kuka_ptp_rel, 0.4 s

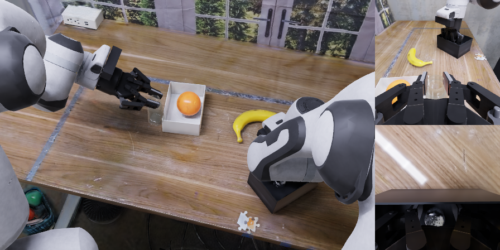R joints -8 20 14 -143 -8 167 -77, 482 -178 28, 7 6 -100, 70 -71 1, 48. L joints 30 22 -15 -122 -61 107 96, 537 189 185, 6 -90 -43, -100 -6 -1, 26. Camera -115 -61 1003, 58 14 -80, 23 -97 0

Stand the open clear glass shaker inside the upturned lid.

R: PTP_REL {A1 -8.91, A2 2.76, A3 8.52, A4 -1.21, A5 3.05, A6 7.30, A7 -4.54}
L: PTP_REL {A1 -2.24, A2 0.33, A3 -1.97, A4 -0.73, A5 -10.88, A6 8.80, A7 -0.80}
L: GRIP(11.7)
